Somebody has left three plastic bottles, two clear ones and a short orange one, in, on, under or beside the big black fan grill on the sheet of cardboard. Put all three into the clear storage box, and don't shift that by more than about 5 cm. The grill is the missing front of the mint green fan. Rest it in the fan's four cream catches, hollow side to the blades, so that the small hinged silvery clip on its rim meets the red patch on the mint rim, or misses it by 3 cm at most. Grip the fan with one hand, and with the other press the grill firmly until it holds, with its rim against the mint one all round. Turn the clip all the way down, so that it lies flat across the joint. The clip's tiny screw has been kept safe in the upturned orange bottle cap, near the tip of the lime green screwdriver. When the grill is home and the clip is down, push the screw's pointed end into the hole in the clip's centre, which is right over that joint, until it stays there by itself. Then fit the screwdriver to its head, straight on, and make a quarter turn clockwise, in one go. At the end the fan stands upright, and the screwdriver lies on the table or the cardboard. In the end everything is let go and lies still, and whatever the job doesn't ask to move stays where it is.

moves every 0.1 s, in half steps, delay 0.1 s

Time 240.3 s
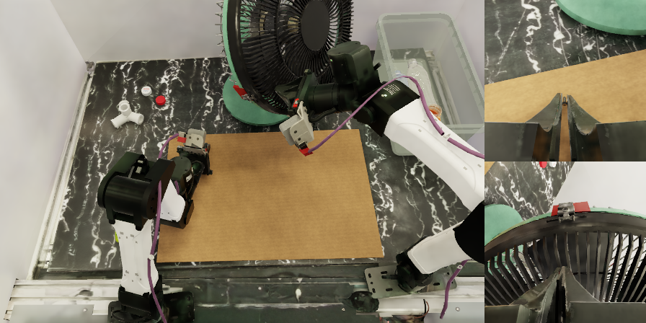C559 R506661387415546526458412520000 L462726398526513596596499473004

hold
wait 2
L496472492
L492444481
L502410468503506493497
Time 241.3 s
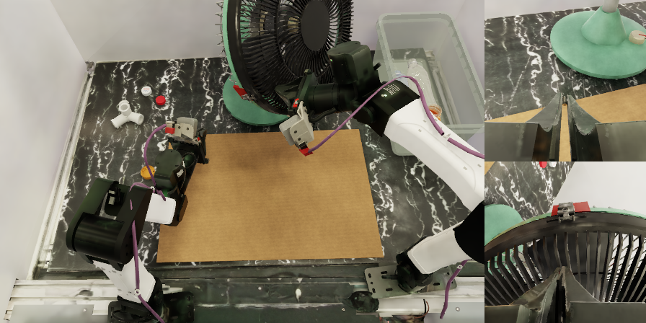C559 R506661387415546526458412520000 L463698393530497595595492470003

L571428434490534456497
L573426435491534454497
L572422437492534452497
L573416441492534452497
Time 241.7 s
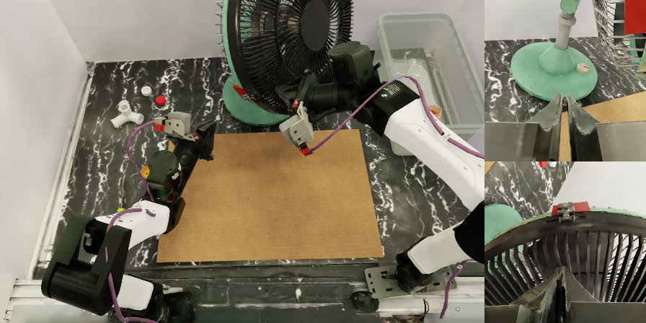C559 R506661387415546526458412520000 L473680384541485590586474456003

L571406447495534452497
L559430475495526465497
L544460500495518478497
L532498518490510490497
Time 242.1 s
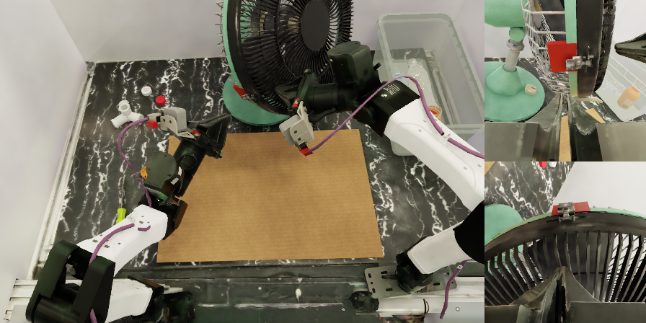C559 R506661387415546526458412520000 L481665378548473584573460445003

L525522517487508497497
L522526518489506501497
L519520518492504501497
L519516521494504501497
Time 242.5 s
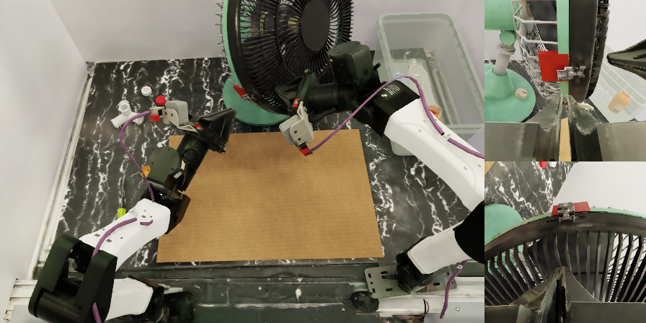C559 R506661387415546526458412520000 L483665380548475584572457445003

L521518522494504501497
L521518522494504501497
L517512517494504501497
L514510511
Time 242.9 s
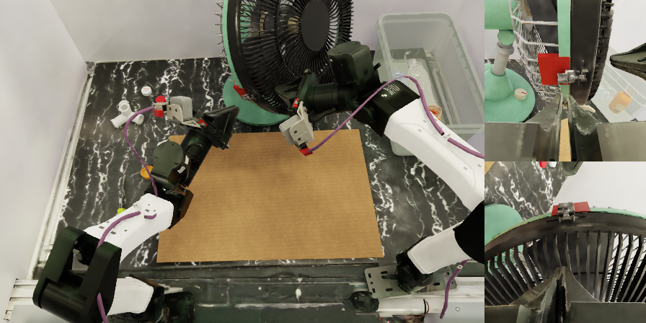C559 R506661387415546526458412520000 L484665383549476584572457445003

L509512508
L509516508494502501497
L508518506494502501497
L508518506494502501497
L508518506494504501497
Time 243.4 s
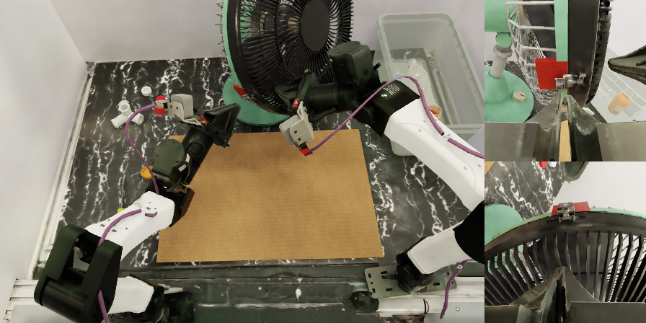C559 R506661387415546526458412520000 L485665383549476584572457445003

L507512503
L504506501
hold
hold
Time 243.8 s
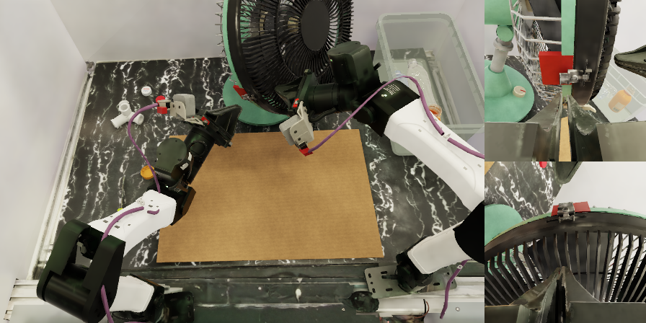C559 R506661387415546526458412520000 L485667384550478584571455446004

hold
hold
hold
hold
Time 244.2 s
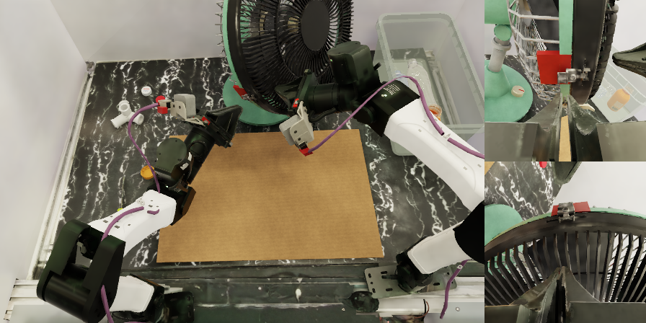C559 R506661387415546526458412520000 L486667384550478583571455445004

hold
L502494504
L506492505
L509490508
L512496510500500500497
L511502512
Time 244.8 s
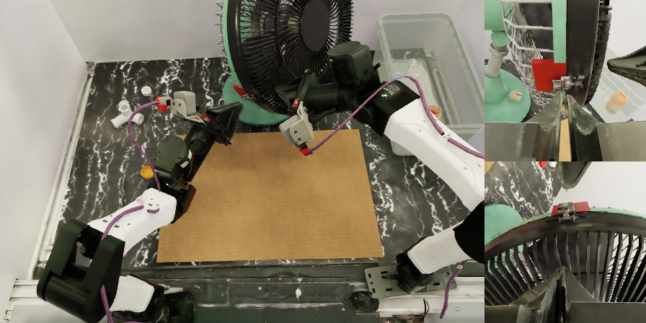C559 R506661387415546526458412520000 L487664384551476583570456444004

L510504510499500502497
L505502509
L505500507
L505502507
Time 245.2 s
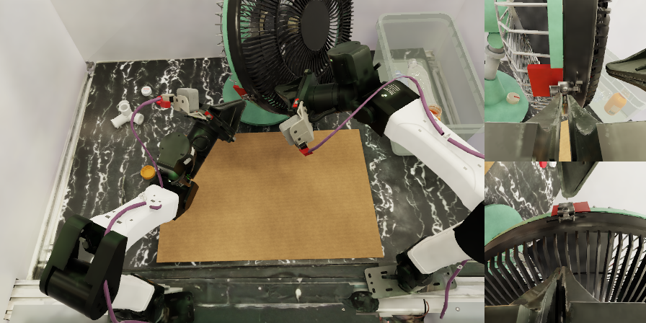C559 R506661387415546526458412520000 L488664385551476582570456444004

L506504505
L503506505
L502508504
L502512504
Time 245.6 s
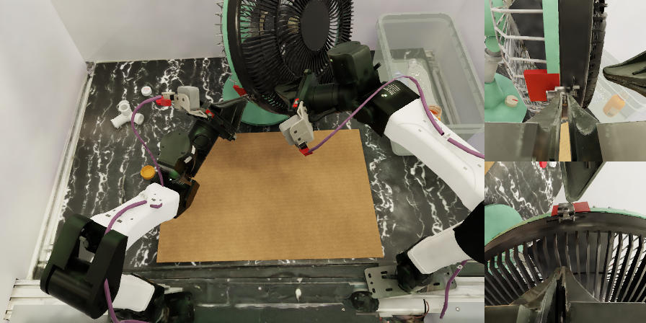C559 R506661387415546526458412520000 L489663386551475582569456443004

L500512503
L500512503
L500512503
L500512503
L502512501
L502512501
L502510501
L503510500
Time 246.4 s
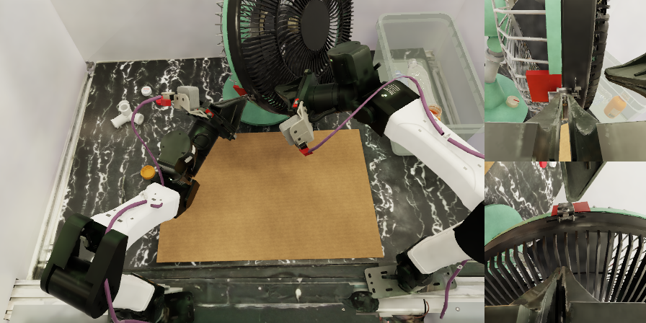C559 R506661387415546526458412520000 L488663386550475583570456444004

L503510500
L503510500
L503510500
L503510497
L501512496
L502514494
L501514493
L501516493
L498516493
L498518493
L497518495
L497518495
L497518495
L498516496
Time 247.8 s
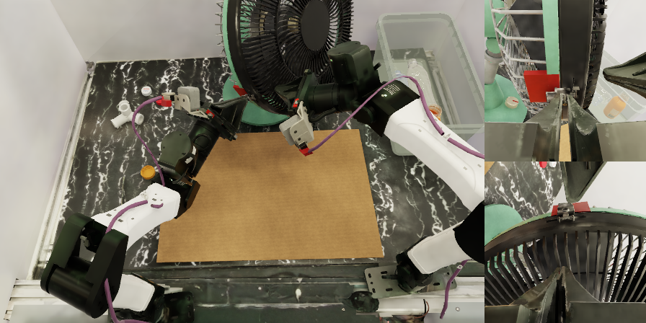C559 R506661387415546526458412520000 L489663386551475582570456444004

L498512496
L497498497
L493482499505500497497
L493476499508500496497
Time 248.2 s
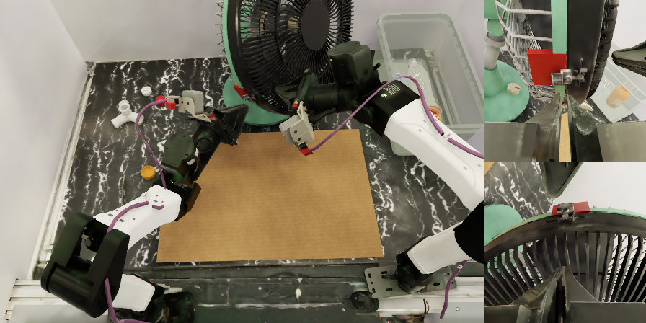C559 R506661387415546526458412520000 L489668385552481583571455445004

L494476498508500496497
L494476498508500496497
L494476498508500496497
L494478498507500495497
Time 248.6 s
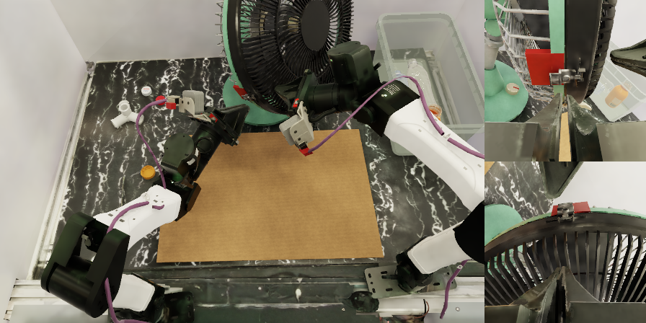C559 R506661387415546526458412520000 L490668385553480583570455444004

L496482499505498497497
L496486499
L498490499
L497494500
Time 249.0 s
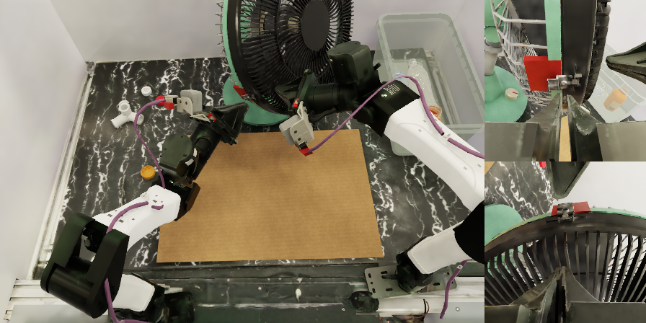C559 R506661387415546526458412520000 L489666385552477582570456443004

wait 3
L499500504
L499500504
L498500506
L499500507
L499498507
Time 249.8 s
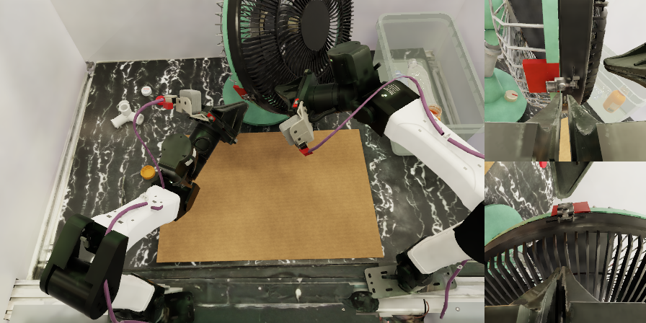C559 R506661387415546526458412520000 L489665385552477582570456443004

L499498507
L501498506
L501498508
L502498507
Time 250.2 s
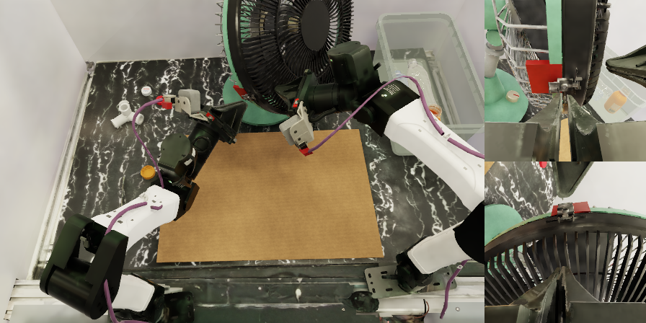C559 R506661387415546526458412520000 L488665385552477582570456444004

L502498507
L503498505
L503498505
L503498505
L503502505
L502508504
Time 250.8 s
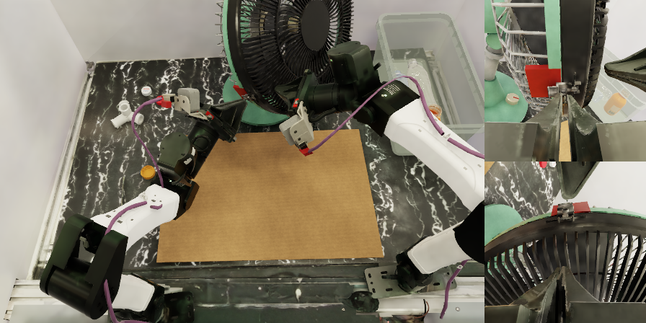C559 R506661387415546526458412520000 L488663385551475582570456443004

L502512504
L500512503
L502508501
hold
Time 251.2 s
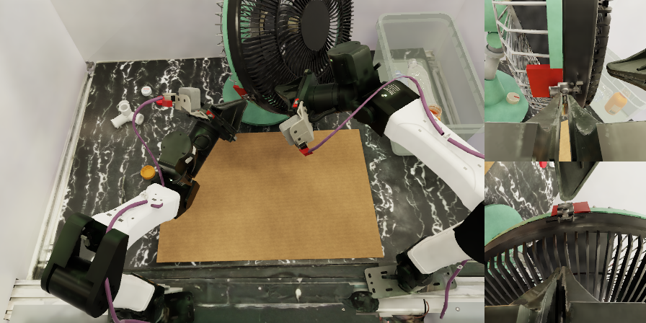C559 R506661387415546526458412520000 L489665386551477583570456444004

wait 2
L502500501
L502498501
L503498503
L503496503
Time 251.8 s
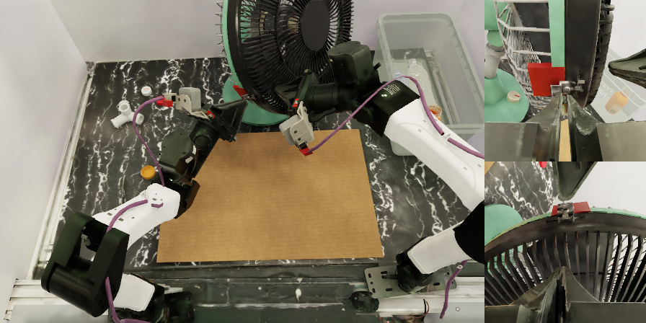C559 R506661387415546526458412520000 L489665386552477583570456444004

L503494503
L503494503
L503496503
L503498503
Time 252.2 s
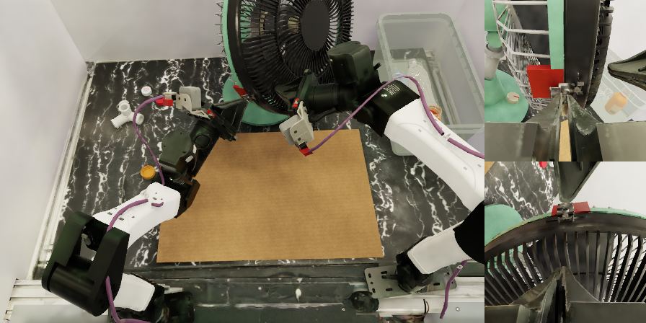C559 R506661387415546526458412520000 L489664386552477582570456444004

hold
hold
hold
hold
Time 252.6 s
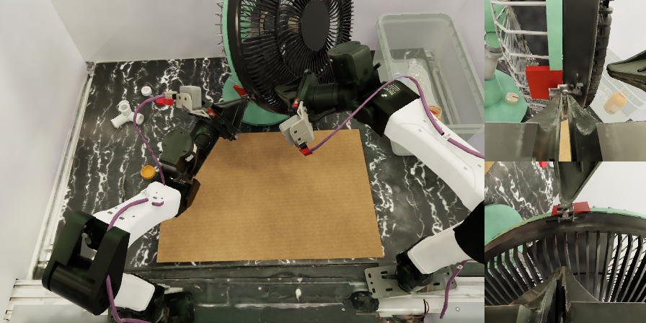C559 R506661387415546526458412520000 L489664387552477582570456443004

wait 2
L502500501
L503498503
L502498504
L502498504
L501498506
L501498506
L501496506
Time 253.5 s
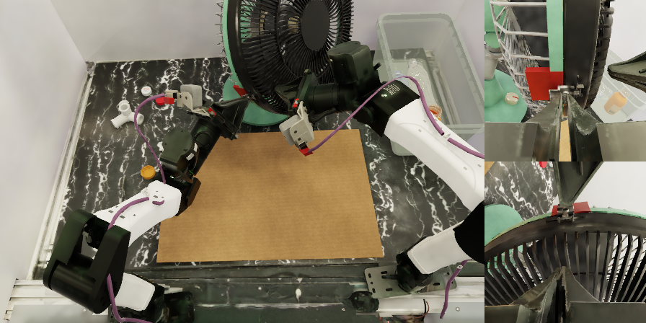C559 R506661387415546526458412520000 L490665387552477582570456444004

L499496504
L499498504
L499498504
L500498503
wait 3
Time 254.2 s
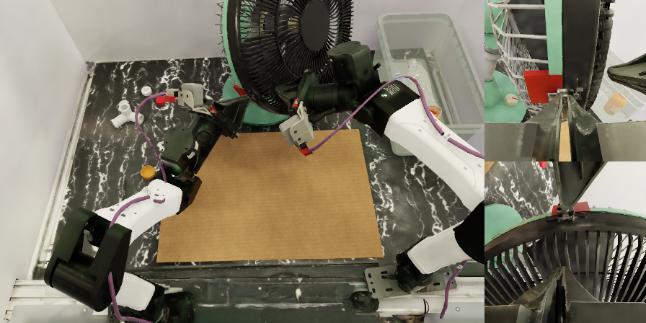C559 R506661387415546526458412520000 L490664388552477582569456443004

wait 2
L498500499
R499502502 L500500500
hold
R497502503 L500500503
R497502503
R497502503 L500500503
R496502505 L502500504
R496502505 L502500504
R496502505 L502500504
R496502505 L502500504
R497502503 L502500504
L502498504
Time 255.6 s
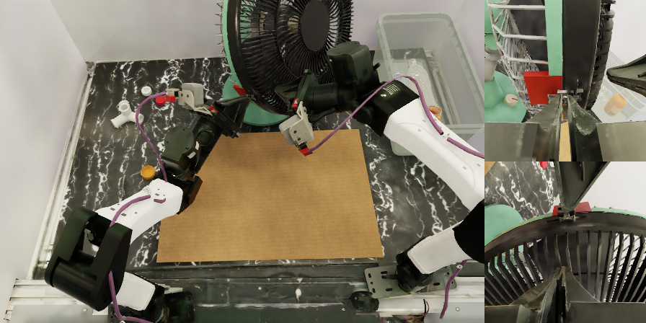C559 R506662388415547526458412521000 L490664388552477582570456444004

hold
hold
hold
hold
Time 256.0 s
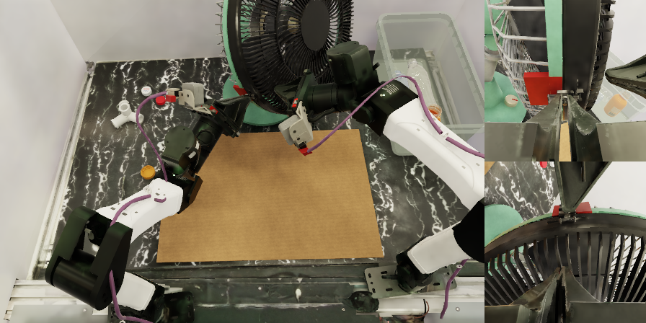C559 R506662388415546526458412520000 L490664388552477582570456444004

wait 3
R497500500 L502500501501500498497
hold
L503500503
L502500504
R500502503 L502500504
R500502503 L502500504
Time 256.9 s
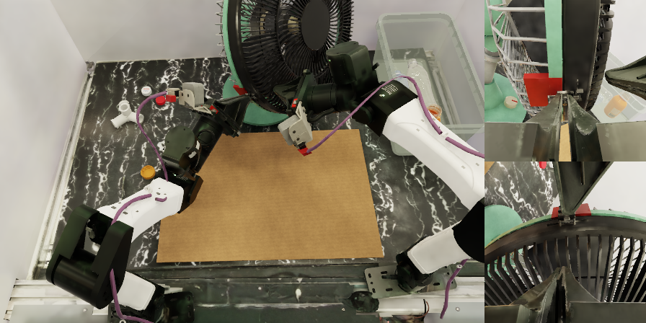C559 R505662388415546526458412520000 L490664388552476582570456443004

L503500505
R500500503 L503500505
L501500506
L502502504
L502502504
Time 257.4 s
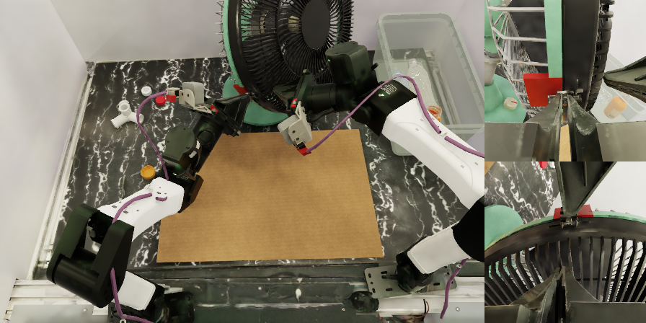C559 R505662388415546526458412520000 L491663388552475582569456443004

L502502504
L502502504
L502502504
L502502504
L501502506
L501502506
L502502504
L502502501
L500504500
hold
L498504499
L498504496
L498504496
L497504495
L497504495
L497504495
L497506495
L497504495
L497506495
L498504493
L498504493
L498504493
L497506495
L497506495
L497504495
L496506492
L495506491
L495506491
L495506491
L498506490
L498506493
L498506493
L496506492
L498506493
L498506493
L496506492
L495506493
L495506493
L495506493
L498506493
L498506493
L498506493
L498506493
L496506492
L496506492
L495506493
L496506492
L496506492499500502514
L498506493499500502512
L496506492499500502511
L491508498
L491510498
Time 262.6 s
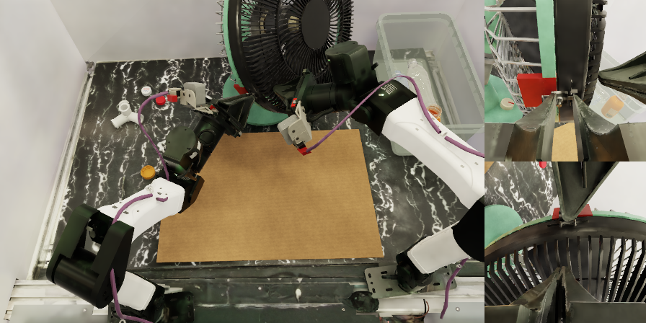C559 R505662388415546526458412520000 L492663388553475581569456442015

L491508498
L488510493
L485510490
L481512485
L480514481
L478512477
L474514471
L477508474
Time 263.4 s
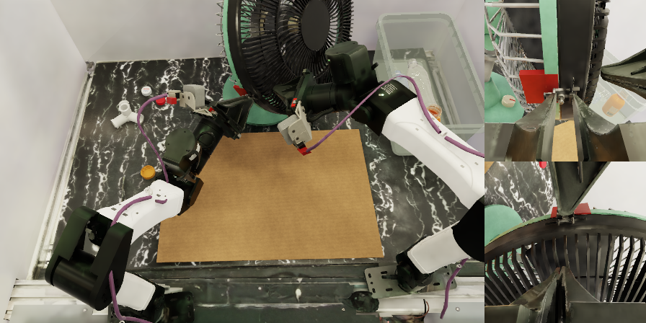C559 R505662388415546526458412520000 L490665386552476582569456443015

L479506475
L480508474
L482512475
L481512472
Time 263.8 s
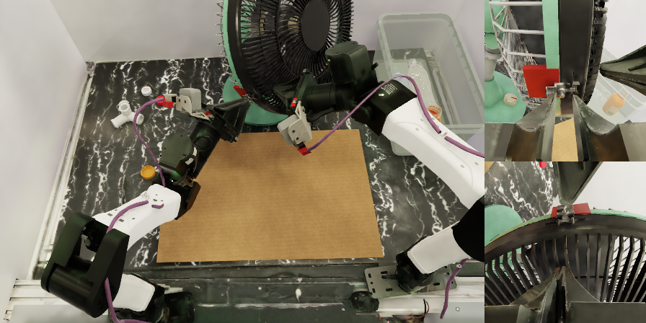C559 R505662388415546526458412520000 L489665385552476582569456443015

L482510475
L483510476
L487510481
L488508483
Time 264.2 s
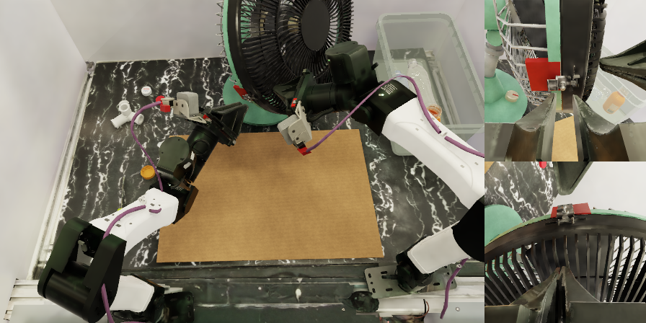C559 R505662388415546526458412520000 L488665383551476582570456444015

L490508484
L490508484
L490508484
L493506487
L498502490
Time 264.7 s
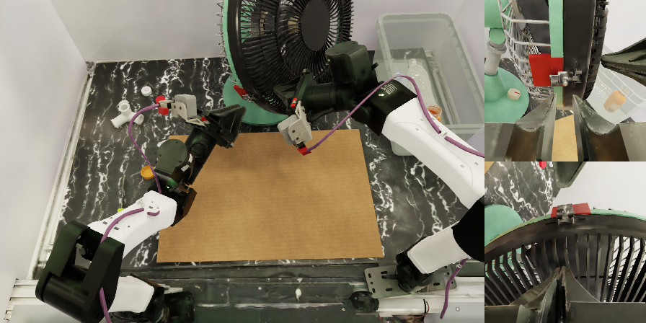C559 R505662388415546526458412520000 L486665382550476583570456444015

L501504496
L504506498
L504504498
L504502498
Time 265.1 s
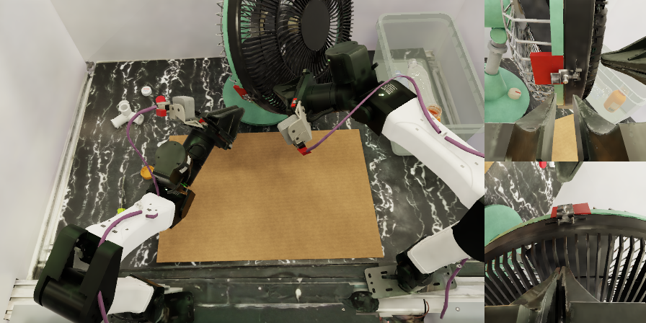C559 R505662388415546526458412520000 L486665382551476583570456444015

hold
hold
hold
L476518491488496506530
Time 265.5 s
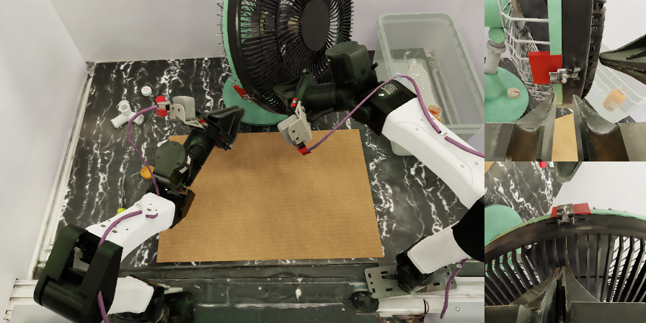C559 R505662388415546526458412520000 L486665381551476582570456443015

L451532481477492512530
L438540475472490516522
L430544472469490519500
L433562471462490521500
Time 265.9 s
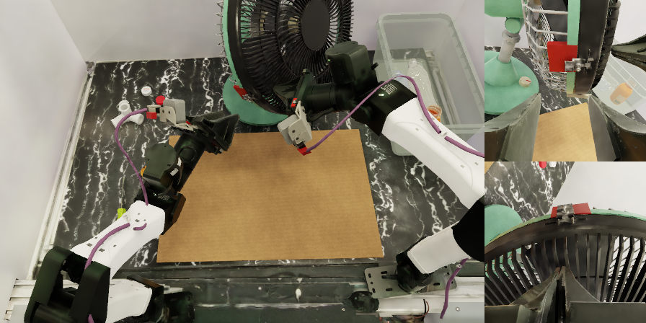C559 R505662388415546526458412520000 L478666378548483586574455450044

L439578477458492523500
L436586474454492525500
L434584470454492525500
L439578471457494522500
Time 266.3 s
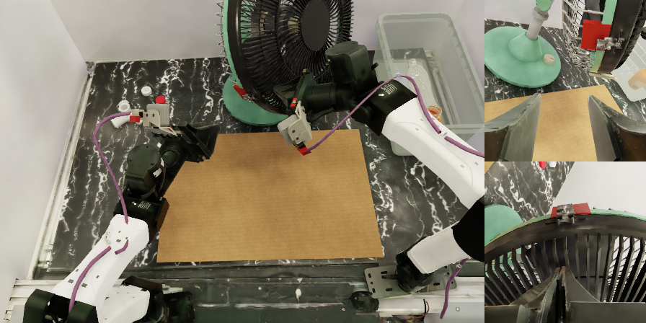C559 R505662388415546526458412520000 L467674374543503590581455462044

L437570467458494523500
L437562467460494521500
L440550469462494521500
L436540468465494521500
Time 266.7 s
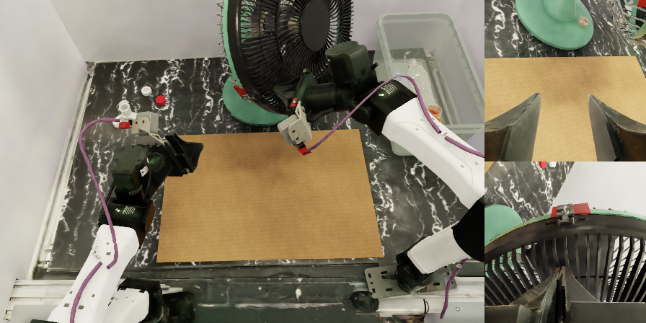C559 R505662388415546526458412520000 L456685370536525590587457477044

L435536466465496521500
L438534468468496520500
L438536465466496519500
L438538462465496521500
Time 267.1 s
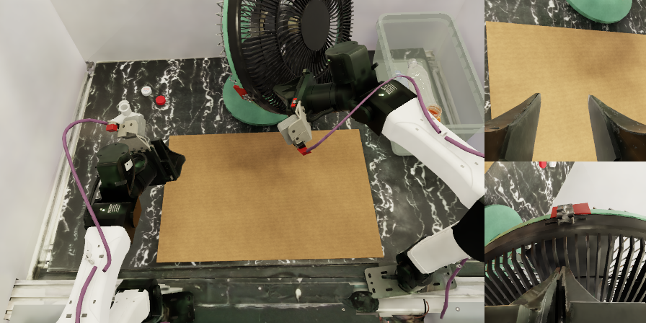C559 R505662388415546526458412520000 L445691366529543586592463488044

L440536467468496520500
L435538466466496519500
L434540464465498521500
L436536468466496519500
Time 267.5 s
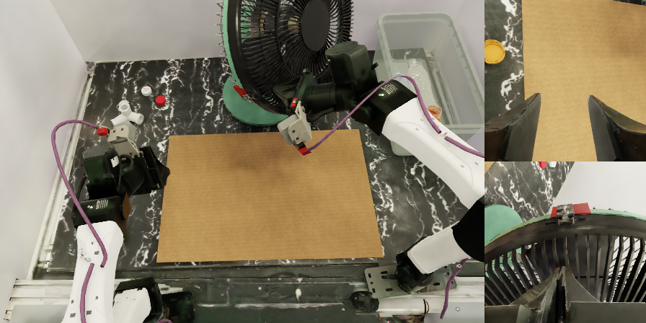C559 R505662388415546526458412520000 L434698361519558579595470499044

L436534468466498519500
L434536467466496519500
L431534467468496520500
L427536466467494522500
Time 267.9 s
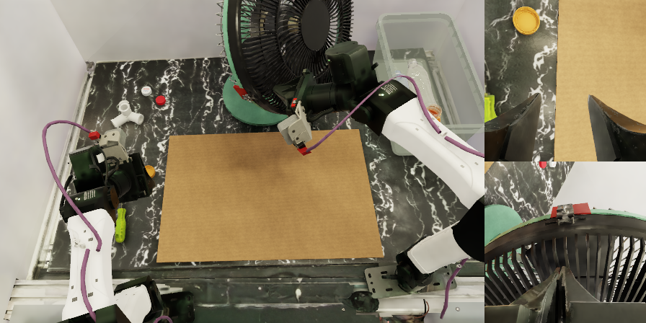C559 R505662388415546526458412520000 L425705356512572569597477506044

L422536465465492524500
L424530470468492523500
L423534468467492525500
L427532472470494524500
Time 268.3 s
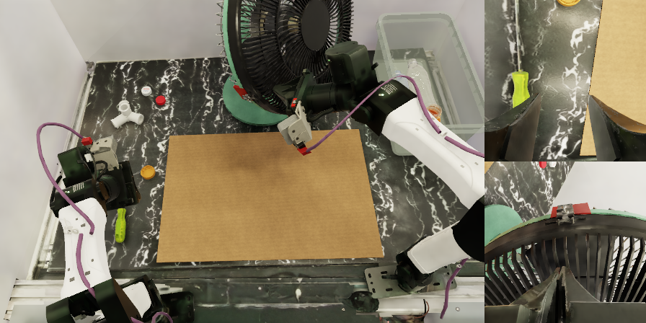C559 R505662388415546526458412520000 L415711351504582557598487513044

L433530474472494521500
L445520482478494518500
L460518489486496514500
L474518497492498509500
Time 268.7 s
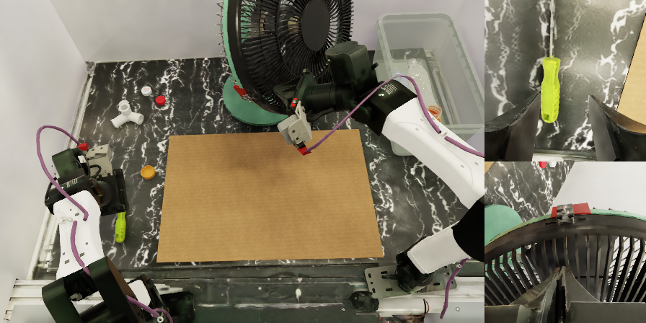C559 R505662388415546526458412520000 L408717348497588547599495516044

L480520499497498507500
L484526500496498505500
L487530500496498505500
L487528500496498505500
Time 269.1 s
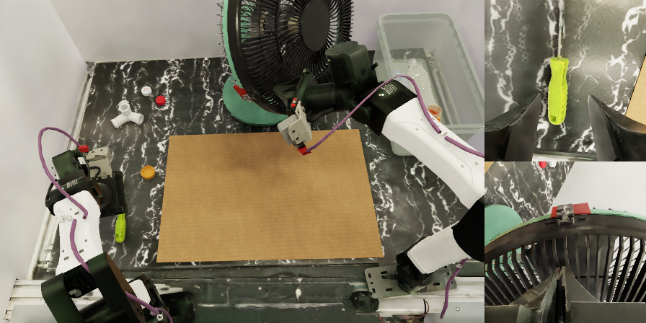C559 R505662388415546526458412520000 L407719347496588547599497515044

L487526500496498505500
L489524501
L489520501
L489516501
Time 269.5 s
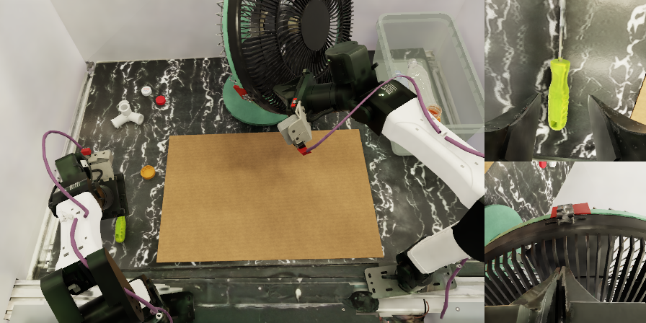C559 R505662388415546526458412520000 L407722347495588546599497515044

L489510501
L490508500
L491508498
L491508498
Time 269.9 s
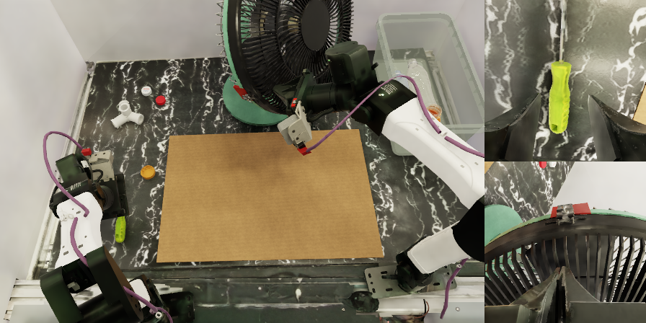C559 R505662388415546526458412520000 L407722348495588547599498515044

L493508497
L494506498
L496502499
hold
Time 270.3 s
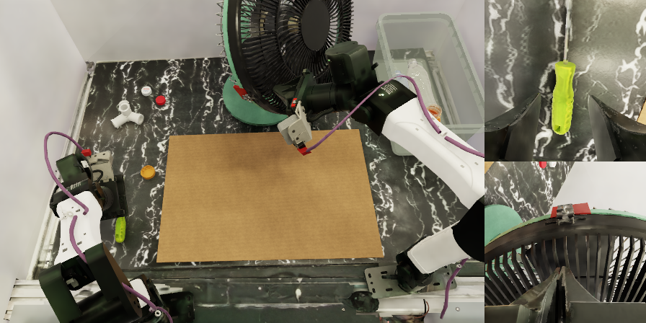C559 R505662388415546526458412520000 L406724347493589545599499516044

hold
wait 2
L501518508500508500500
L502536517500514500500
L503546515500514500500
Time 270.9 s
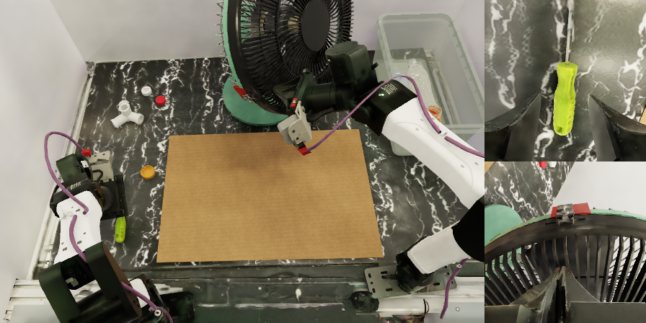C559 R505662388415546526458412520000 L405725348493589545599500515044

L504544514503512500500
L506532515506508499500
L503526518508506499500
L506516518508504499500
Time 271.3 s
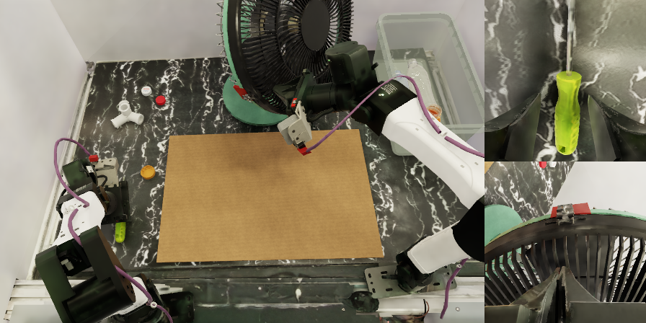C559 R505662388415546526458412520000 L405733348494590543599501512044

L507508513507504498500
L508500512507504498460
L509500508504504495460
L511500506503504497468
